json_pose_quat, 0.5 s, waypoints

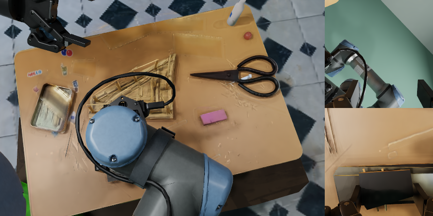R 430 22 31, 0 0 -100, -6 -100 0, 64. L 638 44 275, -52 -85 0, 60 -37 71, 70. Camera 344 -20 722, 28 -5 -96, -18 -98 0
{"right": {"position": [0.430, 0.022, 0.031], "rotation": [0.001, 1.000, -0.029, -0.002], "gripper": 0.064}, "left": {"position": [0.638, 0.044, 0.275], "rotation": [0.555, 0.703, 0.084, -0.437], "gripper": 0.070}}

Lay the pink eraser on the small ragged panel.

{"right": {"position": [0.435, 0.006, 0.064], "rotation": [0.002, 0.996, -0.085, -0.003], "gripper": 0.043}}
